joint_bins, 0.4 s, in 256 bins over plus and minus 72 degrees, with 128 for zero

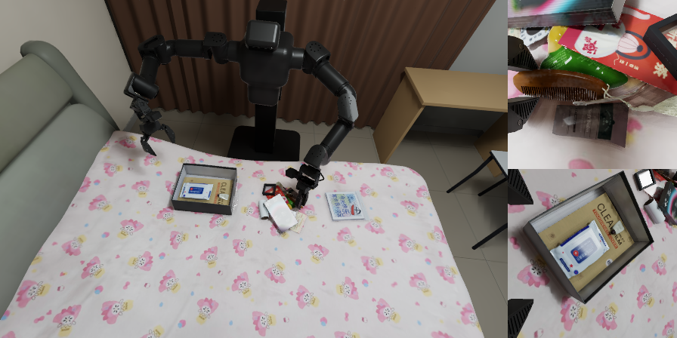R joints -72 -90 79 -99 -42 28 58, 450 -432 274, 23 41 -88, 86 -50 0, 108. L joints -75 45 -114 -76 -9 6 -42, 491 275 16, 22 -2 -98, -80 57 -19, 32. Camera 1249 140 1185, -64 -10 -76, -16 99 0

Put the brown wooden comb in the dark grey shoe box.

128 128 128 128 128 128 128 254 127 127 128 131 129 125 127 60
